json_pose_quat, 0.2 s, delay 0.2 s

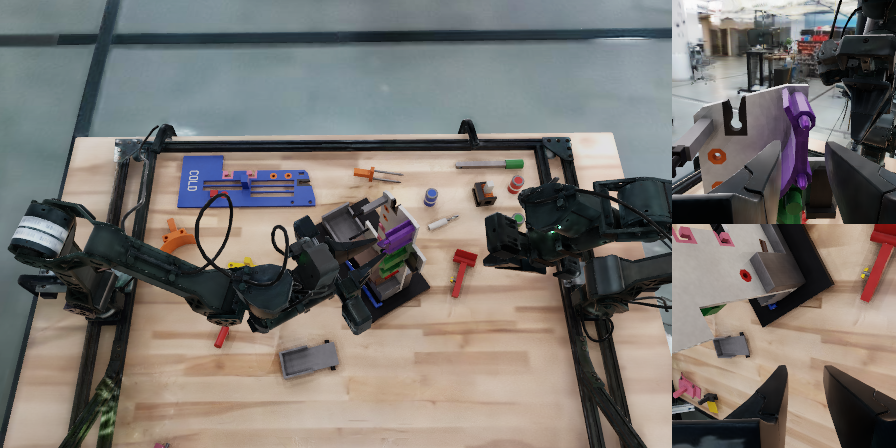R 9 -236 219, 2 58 -82, -3 -82 -58, 19. L 5 -39 279, 50 -87 0, -87 -50 2, 23. Camera -310 11 1041, 43 1 -90, 0 -100 -1
{"right": {"position": [0.009, -0.236, 0.219], "rotation": [0.303, -0.953, 0.019, -0.005], "gripper": 0.019}, "left": {"position": [0.005, -0.039, 0.279], "rotation": [0.360, 0.617, -0.346, 0.608], "gripper": 0.023}}

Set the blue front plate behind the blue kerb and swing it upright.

{"right": {"position": [0.010, -0.236, 0.219], "rotation": [0.304, -0.953, 0.019, -0.005], "gripper": 0.020}, "left": {"position": [0.008, -0.030, 0.325], "rotation": [0.380, 0.614, -0.318, 0.614], "gripper": 0.042}}
